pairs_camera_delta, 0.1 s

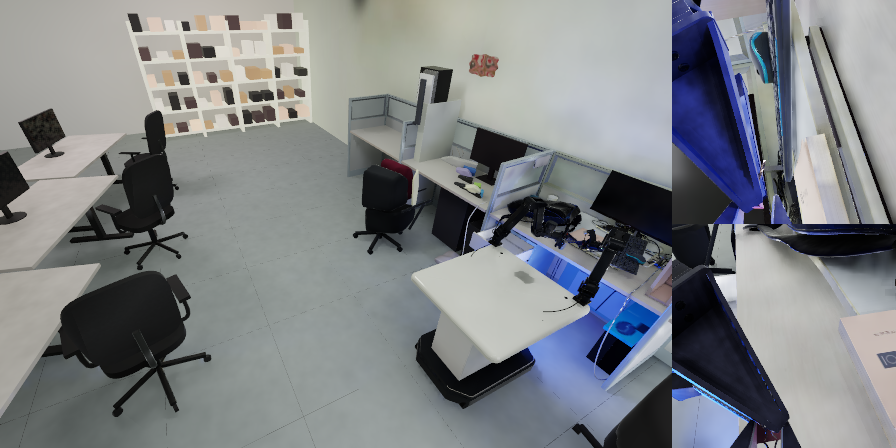R 1647 124 2150, -29 -17 94, 95 -15 26, 15. L 1635 116 2168, 91 31 -27, -6 75 66, 17. Camera 1719, 0 -83 -55

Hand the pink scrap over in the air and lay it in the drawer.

R: rotation rx=+0.0 ry=+0.2 rz=+0.0 grip=-14 | L: position x=-1 y=-2 z=+1 rotation rx=-0.5 ry=+0.1 rz=-0.1 grip=-1
